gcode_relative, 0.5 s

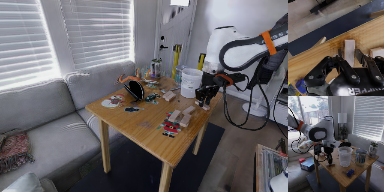R 417 -79 21, -2 -1 -100, 49 87 -2, 42. Camera 336 588 404, 48 -72 -50, -82 -57 2

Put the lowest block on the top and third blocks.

G91 G1 X0.1 Y-0.6 Z-0.2 A0.5 B-0.2 C0.1 S42.0
